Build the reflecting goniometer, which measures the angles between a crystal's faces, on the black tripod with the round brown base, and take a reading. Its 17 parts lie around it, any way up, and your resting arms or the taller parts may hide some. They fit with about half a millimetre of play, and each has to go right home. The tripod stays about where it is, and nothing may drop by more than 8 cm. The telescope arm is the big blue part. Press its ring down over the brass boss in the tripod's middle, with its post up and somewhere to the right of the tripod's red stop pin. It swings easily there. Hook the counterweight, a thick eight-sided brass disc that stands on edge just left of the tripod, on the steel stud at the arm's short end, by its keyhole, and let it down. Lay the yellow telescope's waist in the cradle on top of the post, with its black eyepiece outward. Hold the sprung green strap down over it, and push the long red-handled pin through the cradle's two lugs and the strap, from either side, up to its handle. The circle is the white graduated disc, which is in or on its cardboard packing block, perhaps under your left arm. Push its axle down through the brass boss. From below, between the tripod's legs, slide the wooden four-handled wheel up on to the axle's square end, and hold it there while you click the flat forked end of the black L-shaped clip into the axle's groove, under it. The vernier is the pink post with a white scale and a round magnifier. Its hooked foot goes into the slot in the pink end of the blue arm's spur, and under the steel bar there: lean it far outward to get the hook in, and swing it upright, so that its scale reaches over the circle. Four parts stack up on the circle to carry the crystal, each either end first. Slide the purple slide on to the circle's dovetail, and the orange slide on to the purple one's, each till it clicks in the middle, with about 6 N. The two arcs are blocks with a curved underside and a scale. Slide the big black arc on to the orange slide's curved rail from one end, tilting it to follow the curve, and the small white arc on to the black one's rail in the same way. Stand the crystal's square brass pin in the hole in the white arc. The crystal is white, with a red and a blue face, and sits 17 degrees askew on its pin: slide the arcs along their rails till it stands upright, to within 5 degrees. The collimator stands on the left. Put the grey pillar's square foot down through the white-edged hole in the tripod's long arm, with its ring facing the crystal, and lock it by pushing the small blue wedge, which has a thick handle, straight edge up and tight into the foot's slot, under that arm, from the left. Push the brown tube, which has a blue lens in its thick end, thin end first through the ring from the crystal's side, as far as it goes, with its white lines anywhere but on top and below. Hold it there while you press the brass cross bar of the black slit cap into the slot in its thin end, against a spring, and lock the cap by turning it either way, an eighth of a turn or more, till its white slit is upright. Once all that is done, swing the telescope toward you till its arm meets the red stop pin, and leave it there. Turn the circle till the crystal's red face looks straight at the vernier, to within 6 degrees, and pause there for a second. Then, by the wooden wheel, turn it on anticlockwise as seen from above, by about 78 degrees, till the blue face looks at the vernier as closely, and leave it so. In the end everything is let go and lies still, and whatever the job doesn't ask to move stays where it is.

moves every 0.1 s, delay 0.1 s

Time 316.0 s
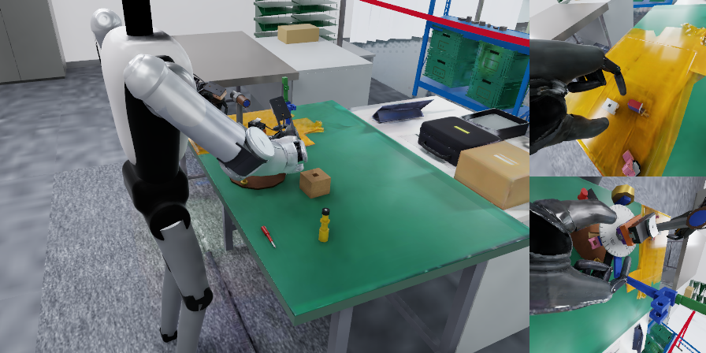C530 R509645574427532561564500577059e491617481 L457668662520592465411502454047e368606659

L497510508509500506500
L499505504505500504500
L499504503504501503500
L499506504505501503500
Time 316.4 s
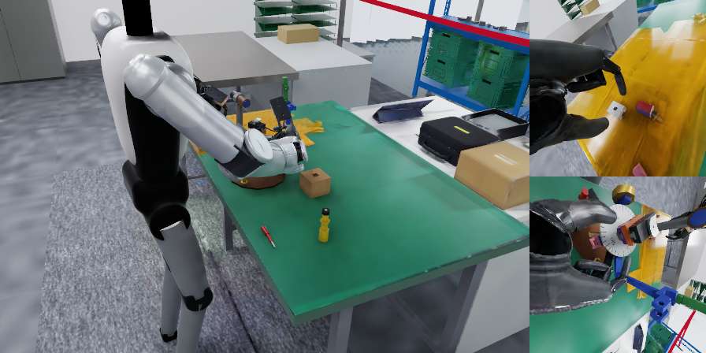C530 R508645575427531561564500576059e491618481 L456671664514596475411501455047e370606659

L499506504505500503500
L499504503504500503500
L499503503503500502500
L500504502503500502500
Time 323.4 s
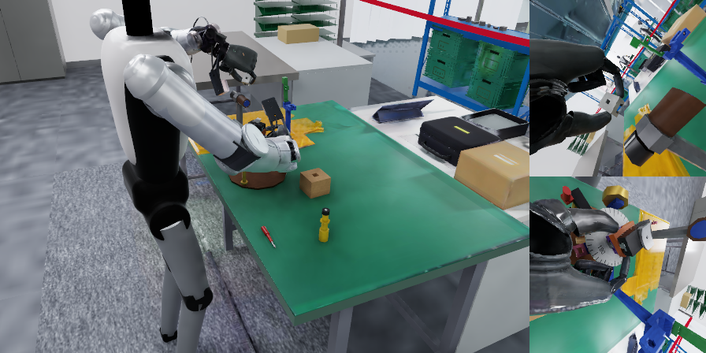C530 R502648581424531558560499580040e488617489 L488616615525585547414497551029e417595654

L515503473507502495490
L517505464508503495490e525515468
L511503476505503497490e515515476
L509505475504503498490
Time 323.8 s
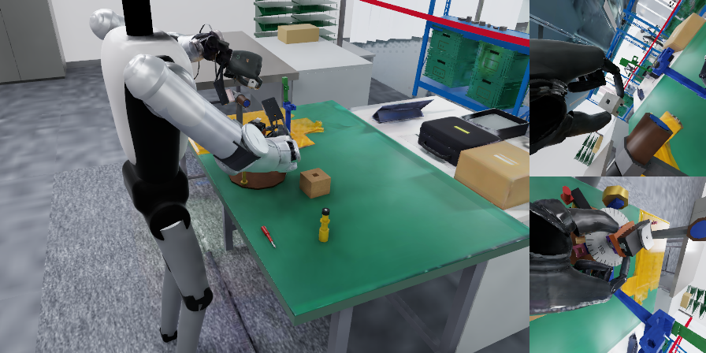C530 R502648581424531558560499580040e488617489 L494617605532578554416497553029e425598646

L514504473507502496490
L516506464508504496490
L511503477505502497490e511509476
L509509479505502497490e506514477
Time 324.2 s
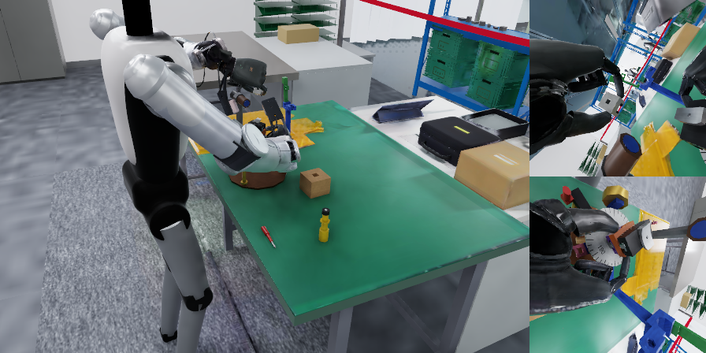C530 R502648581424531558560499580040e488617489 L499618595537571560417496556029e431601637

L508518477505502497490
L506518476504503498490
L502518488503501499490
L498518496e491516492
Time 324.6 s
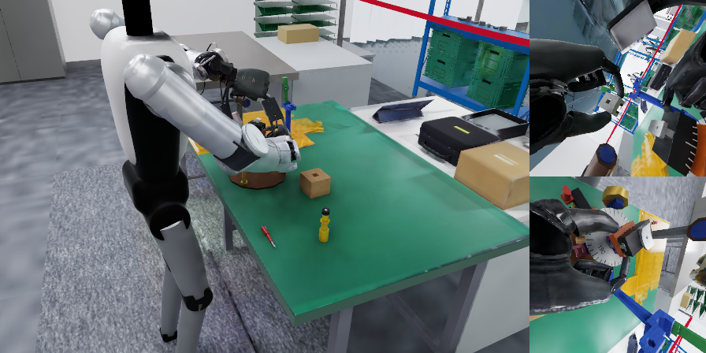C530 R502648581424531558560499580040e488617489 L501624588541565563418496558029e432605629

L497518499e488518494
L496516499
L498511499
L499508500
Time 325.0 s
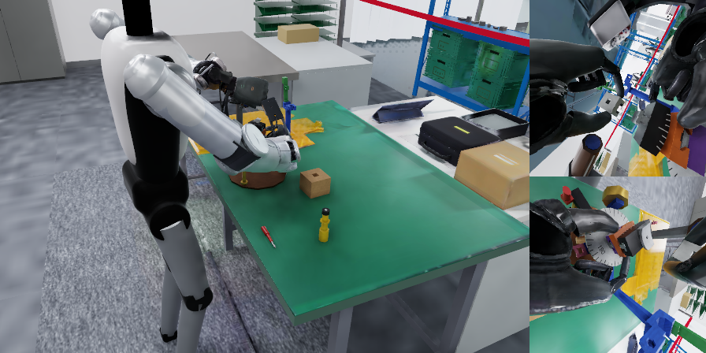C530 R502648581424531558560499580040e488617489 L501630587542565564418496558029e429610627

L499507501
L499507501e493509497
L499507501e493509497
L498508499
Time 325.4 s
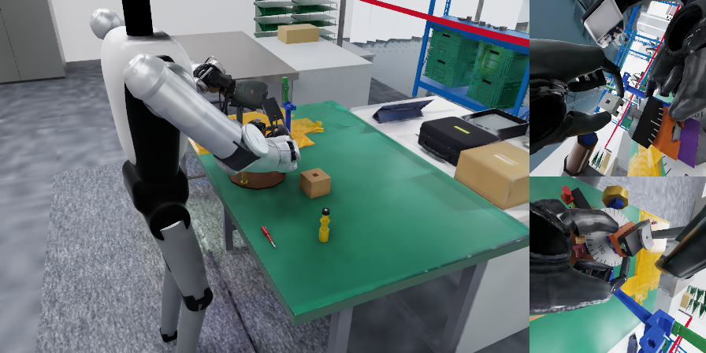C530 R502648581424531558560499580040e488617489 L500632588542565564418496558029e428612627

L499506499
L500505500
L500503501
hold
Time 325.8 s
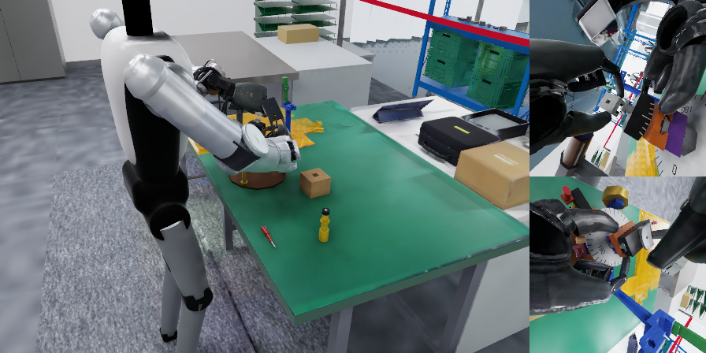C530 R502648581424531558560499580040e488617489 L500634587541565564418496558029e426613627

hold
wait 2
L500501498497501501490
L501501496495501502490
L500500497493500504490
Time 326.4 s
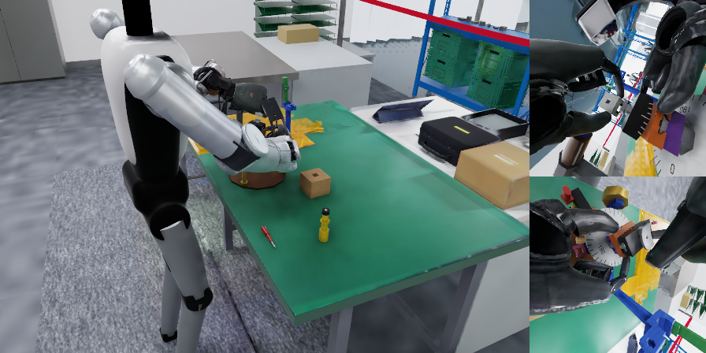C530 R502648581424531558560499580040e488617489 L500635587541567561419496558029e426614627

L499501498492500505490
L499500498492500504490
L499500498493500504490
L500500498496500503490
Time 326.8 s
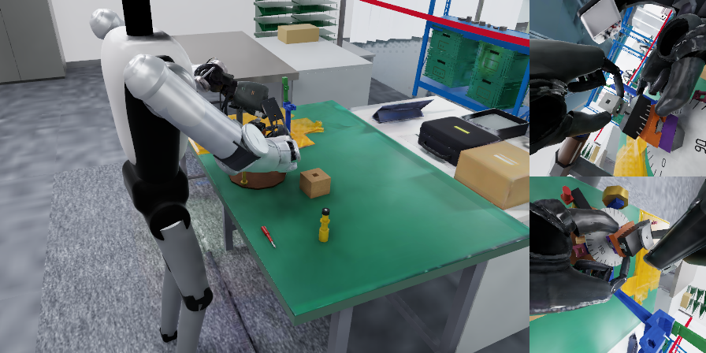C530 R502648581424531558560499580040e488617489 L499635586537575555419497559029e426614627

hold
hold
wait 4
L499500500498500501490
L499500500497500502490
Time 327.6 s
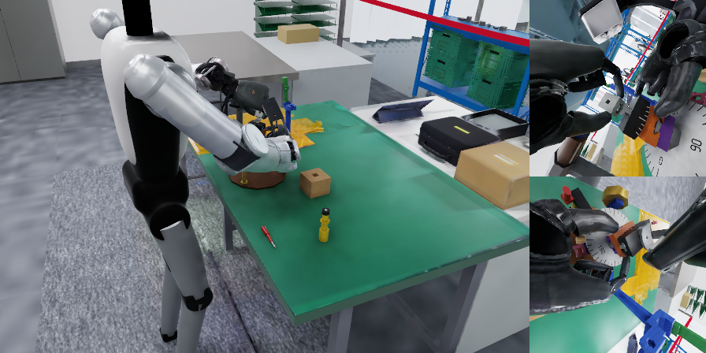C530 R502648581424531558560499580040e488617489 L499635586535577553419497559029e426614627

L499500500496500502490
L499501500496500502490
L499501500497500502490
L499500499498500502490
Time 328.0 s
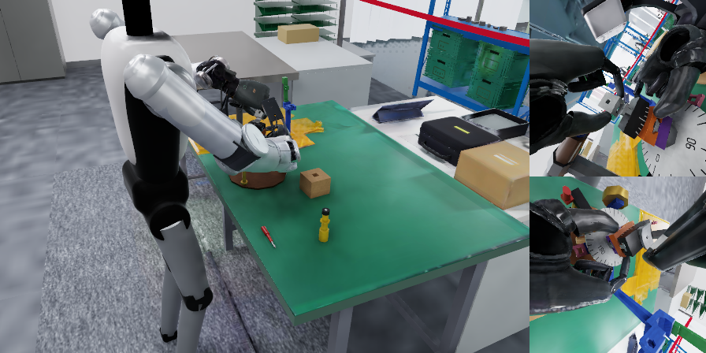C530 R502648581424531558560499580040e488617489 L499635586533581549419498559029e425614627

L500501500498499501490
L500501500498500501490
hold
hold
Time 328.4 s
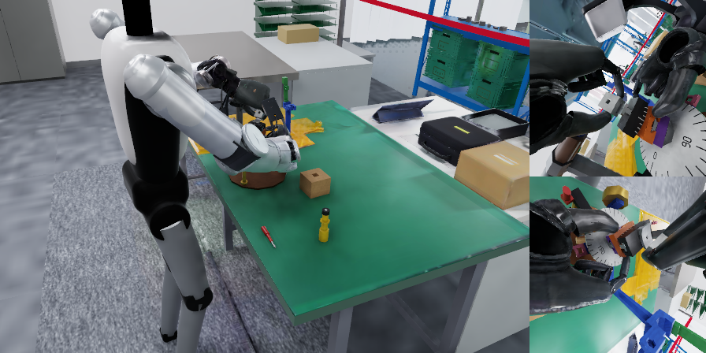C530 R502648581424531558560499580040e488617489 L499635585531583547419497559029e425614627

hold
L500500500
L499500499499499500490
hold
L499501498499500501490
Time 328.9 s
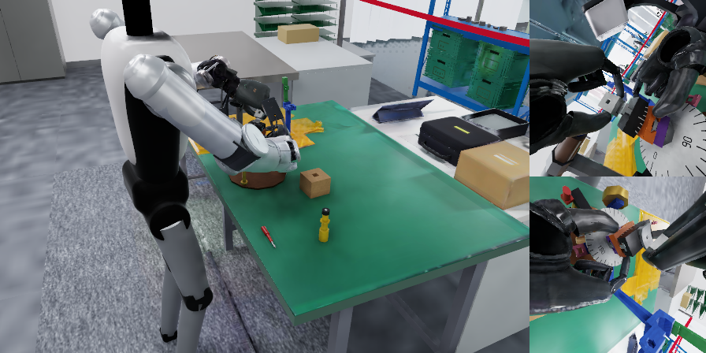C530 R502648581424531558560499580040e488617489 L499635586531583546419498558029e425614627

L499500498498501501490
L499501498498500502490
L499501499497500502490
hold
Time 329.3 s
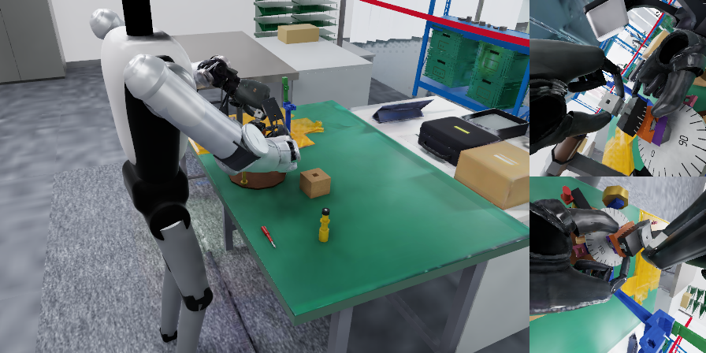C530 R502648581424531558560499580040e488617489 L499636585529585544419498559029e425614627

hold
hold
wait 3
L500500500498500502490
L500500499496501505490
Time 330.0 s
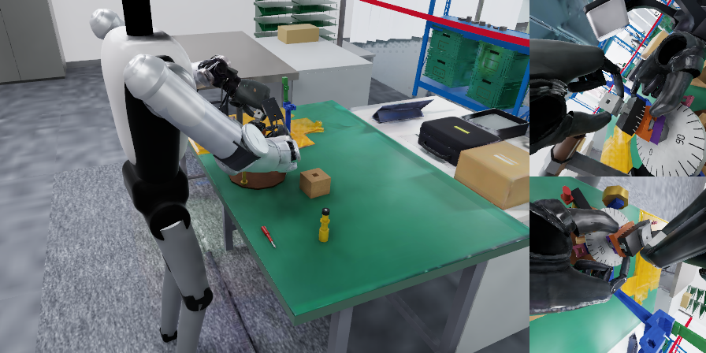C530 R502648581424531558560499580040e488617489 L498636585528586542419498559029e425615627

L500500499494500506490
L499500499493500505490
L499500498493500505490
L499501498493499505490
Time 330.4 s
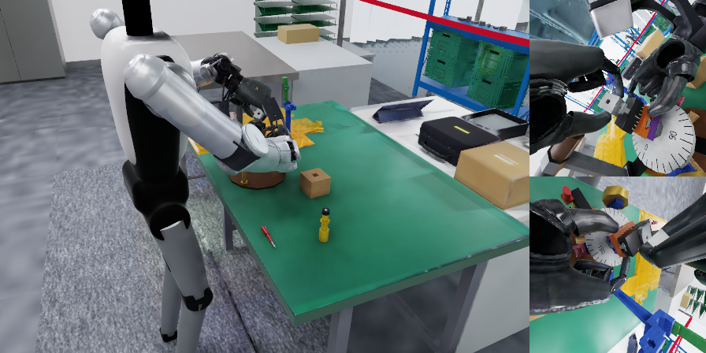C530 R502648581424531558560499580040e488617489 L498636584521592533420497560029e425614627

L500500499493499505490
L499500498493500505490e502495505
L499500498494500504490e503494506
L500500501496499503490
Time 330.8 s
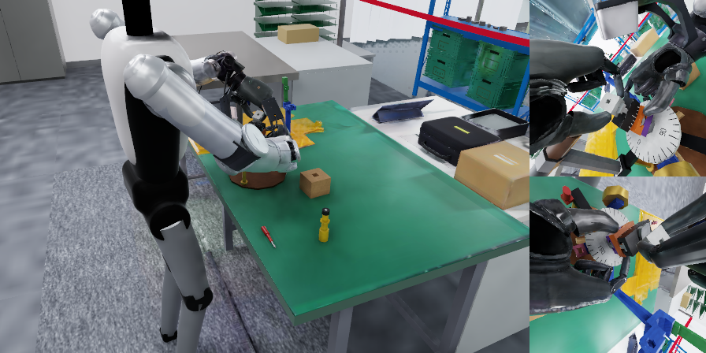C530 R502648581424531558560499580040e488617489 L497636583515596524420498560029e426614627

hold
hold
hold
hold
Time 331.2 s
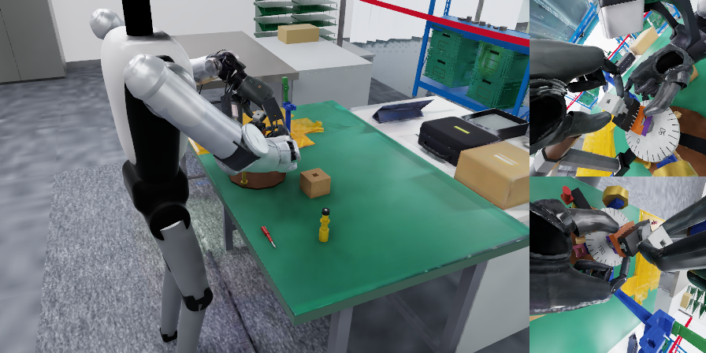C530 R502648581424531558560499580040e488617489 L498636584513597522419498559029e426613628

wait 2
L500501499498500501490
L499501498496499503490
L499500498494499504490
L498500498493500504490
L499500499493500504490
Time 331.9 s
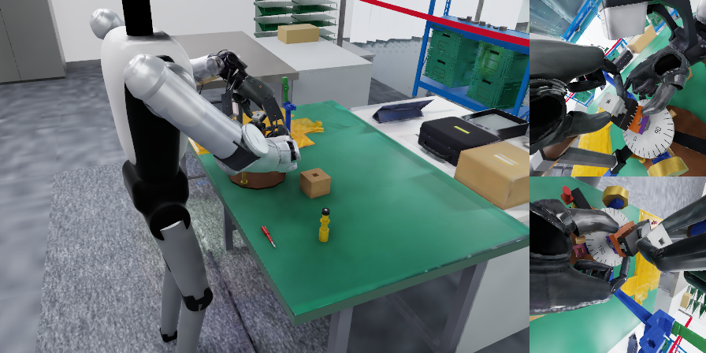C530 R502648581424531558560499580040e488617489 L497636583509598516419498559029e426613627

L500500499494500504490e502494506
L500500499494500504490e503493507
L500500500495500504490
L500500500497500502490
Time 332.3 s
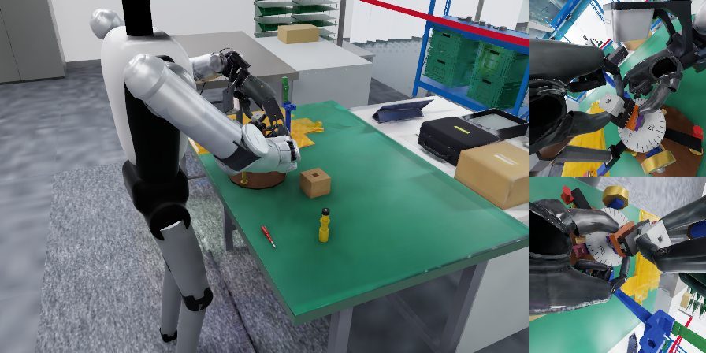C530 R502648581424531558560499580040e488617489 L497636582503600506419498559029e427612629

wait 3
L500500501501500500490
L501500502
L501500502503500498490
L501500502505500497490
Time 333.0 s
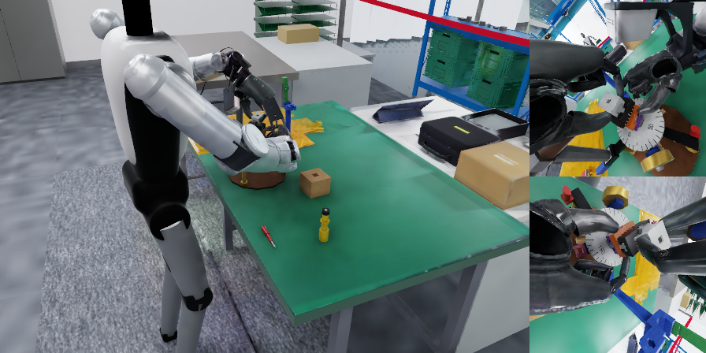C530 R502648581424531558560499580040e488617489 L497636582502600506419498559029e427612629

L501500502505500497490
L501500502505500497490e502493507
L501500502503500498490e502493507
L501500503
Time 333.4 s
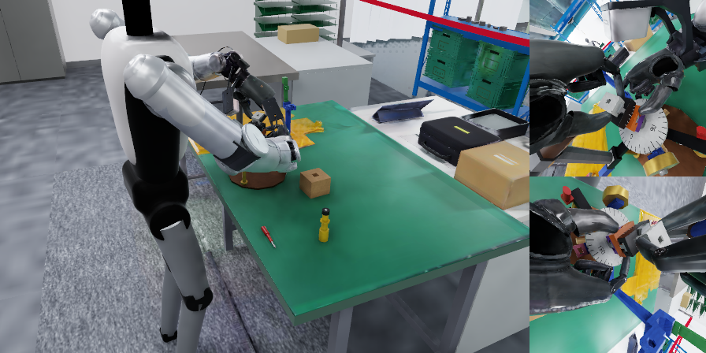C530 R502648581424531558560499580040e488617489 L497636582505599511419498559029e427611630

L501500503
L501500502
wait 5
L501500502
L501500502
hold
hold
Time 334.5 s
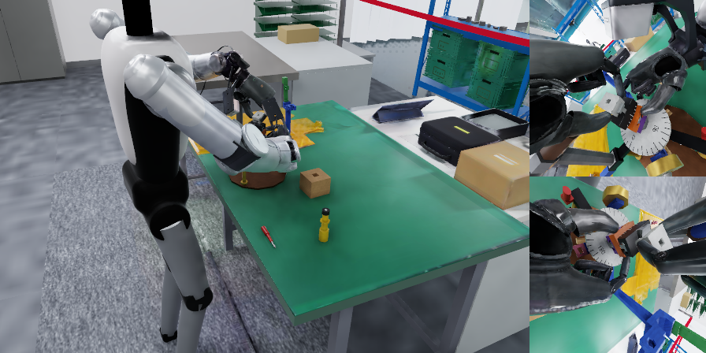C530 R502648581424531558560499580040e488617489 L497636583506599512419498559029e427610631

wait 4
R500500500500500500523
R500500500500500500523
R500500500500500500520
R500500500500500500505
hold
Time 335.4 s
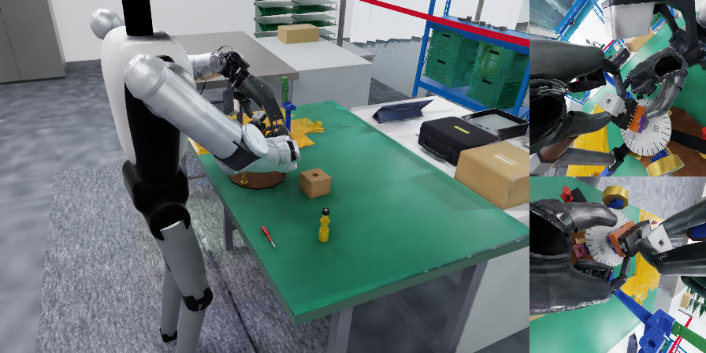C530 R502648581424531558560499580053e488617489 L497636583506599512419498559029e427610631

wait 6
R508497494
R515494489
R514495491
R512496492
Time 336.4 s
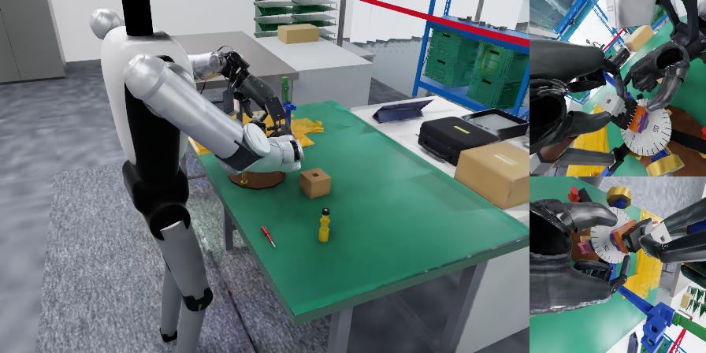C530 R504647579424531557560500580053e490617487 L497636583506599512419498559029e427610631

R512496491
R514496491
R511496493
R509497494 Le502495504
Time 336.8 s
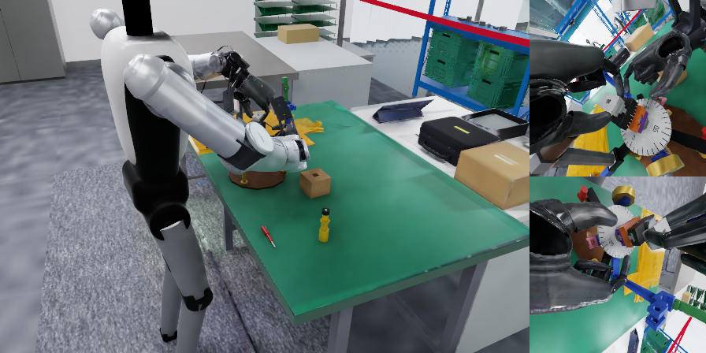C530 R508645576424531557560499580053e491615486 L497636583506599512419498559029e427610631

R507498494 Le502495504
R506498495
R506498496
R506497496
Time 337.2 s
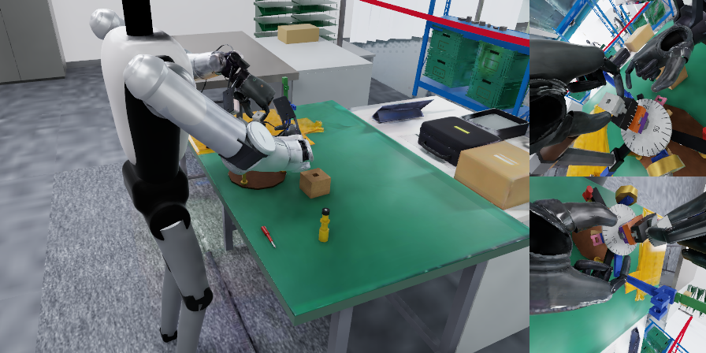C530 R510644574424531557560499580053e493615485 L497636583506599512419498559029e428609632

R506498496
R505499497
R503499498 L500500500500495500490
Re496504500 L500500500500490500490
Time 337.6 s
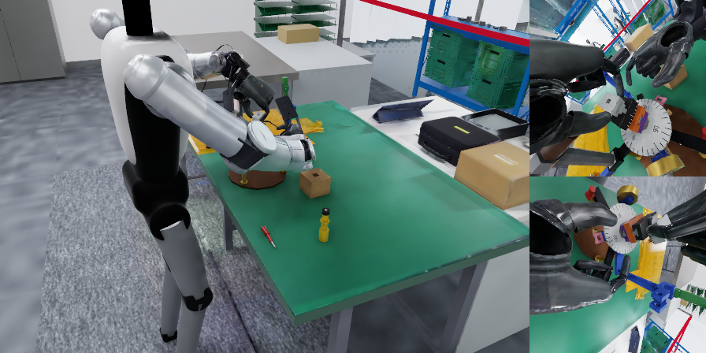C530 R512644573424531557560499580053e493614485 L498636584506599512418498558029e428609631

Re496504500 L499500497500488501490
L499500497499488501490
L499500497499489500490
L499500497499489500490
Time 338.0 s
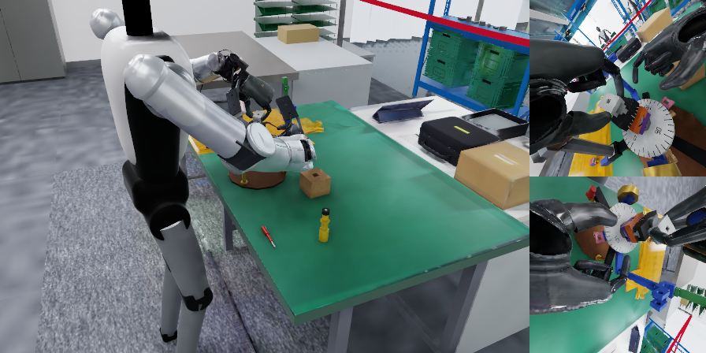C530 R512644573424531557560499580053e492615485 L498636584503599514410497543029e427613626

L499500497499494500490
L499500497
hold
hold
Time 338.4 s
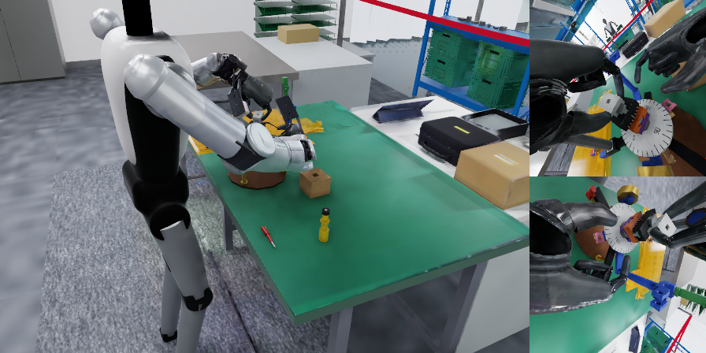C530 R512644573424531558560499580053e492615485 L498636584502599513407497536029e425617621

L500500499500500500514
L500500499500500500512
L500500499500500500511
hold
hold
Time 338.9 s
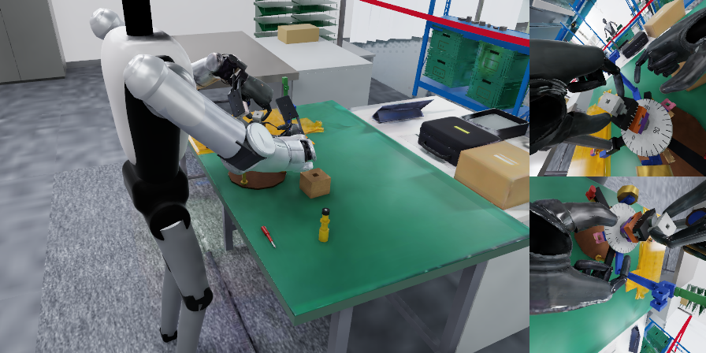C530 R512644573424531558560499580053e492615485 L498636583502599513407498536032e426617621

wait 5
L500492500500500500505
L500485500500500500505
L500472499498506499500
L500463499496512499500
L497460515494511500500
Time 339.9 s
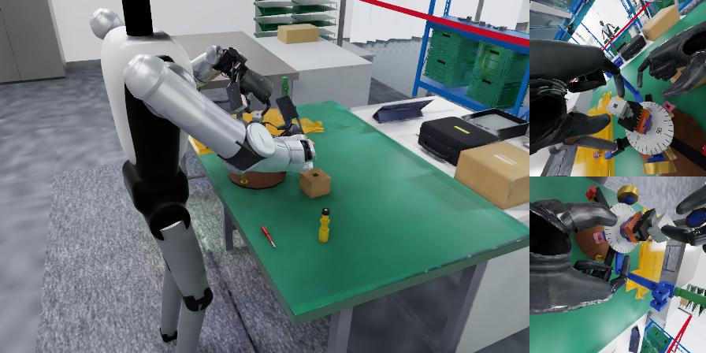C530 R512644573424531558560499580053e492615485 L497629583502599511409497542035e427615621

L492464530493507502500e501479536
L489478538493500502500
L489489539495495502500
L487496536495494504500
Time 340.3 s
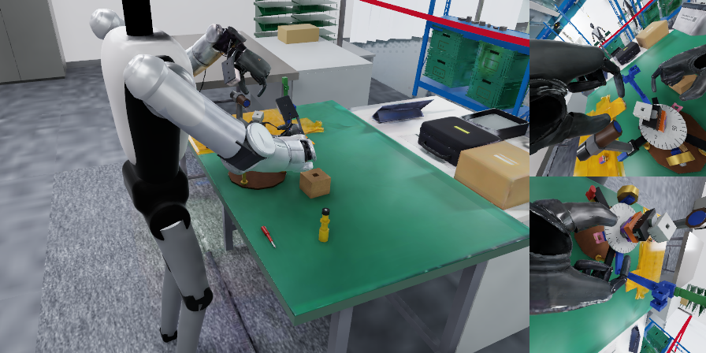C530 R512644573424531558560499580053e492615485 L494617593500600501412499548035e427609632

L491497525497496503500
L491497526497496502500e487491525
L489496530496496503500e483489529
L488496539496493504500
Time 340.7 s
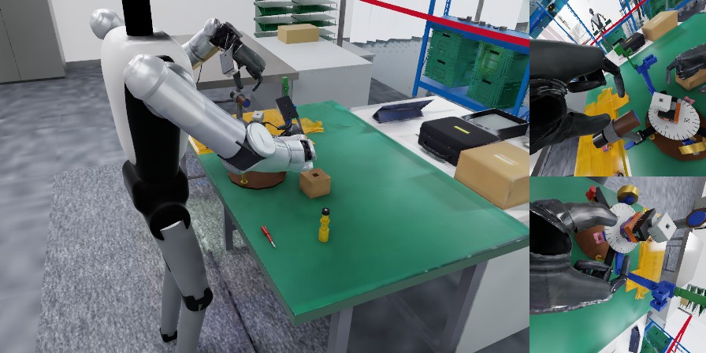C530 R512644573424531558560499580053e492615485 L489616604495600494410498543035e422607641

L492496525497495502500
L491498525497495502500e483488524
L488499529495494504500e478483529
L486498539495492504500
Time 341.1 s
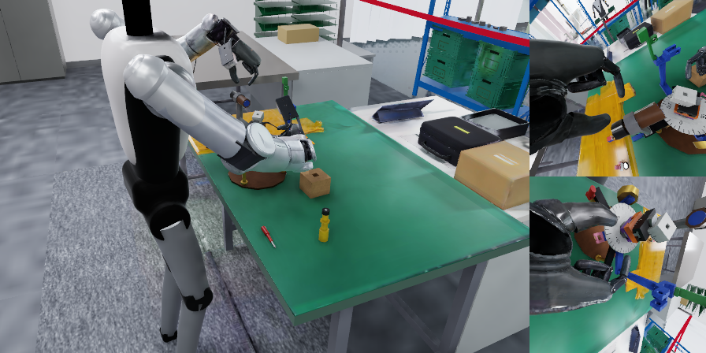C530 R512644573424531558560499580053e492615485 L486615615491599488407496536035e416604649

L491499525496495503500
L491500525496494503500
L488500529494492503500e476483522
L486501537494490504500e471479525
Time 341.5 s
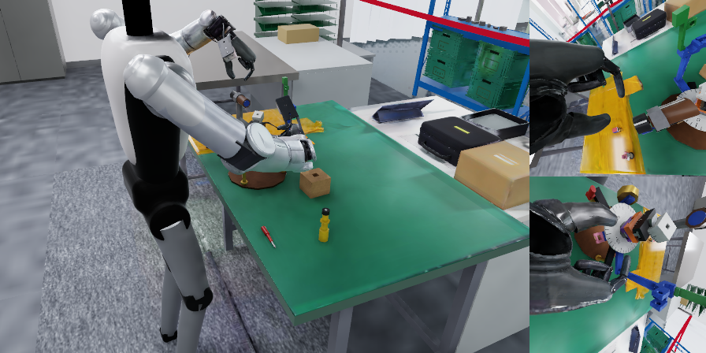C530 R512644573424531558560499580053e492615485 L482615626488597480404494528035e409600656

L490501527498493503500
L491503524496492503500
L488506528494490503500e478487513
L487508535494488504500e474483515
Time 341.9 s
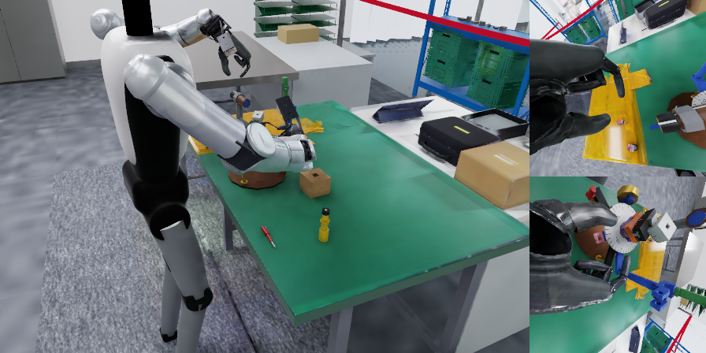C530 R512644573424531558560499580053e492615485 L477615638487595472402491517035e400595663

L486512535495488504500
L487515532495487503500
L488517528495488503500
L490521524495488503500
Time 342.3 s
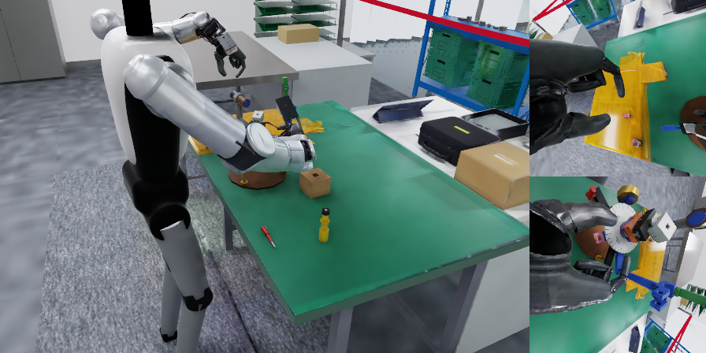C530 R512644573424531558560499580053e492615485 L473621651488592463401487501035e391592667

L491527522496488503500e485499502
L490530521496488503500e485499502
L490533517497489503500
L493535511498491502500
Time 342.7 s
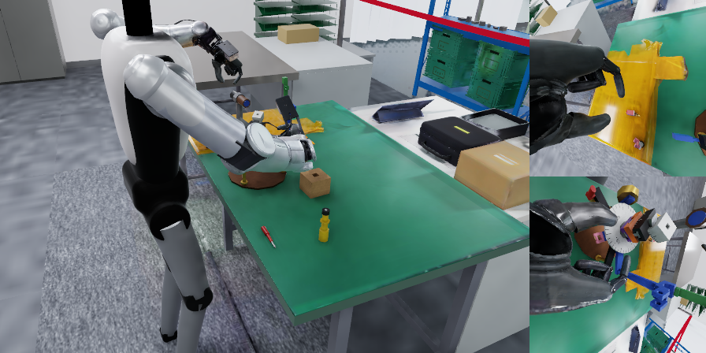C530 R512644573424531558560499580054e492615485 L470631660492589456402484485035e386592667

L494538508498492502500
L496525505498494501500
L497526502499495501500
L499531502499494500500
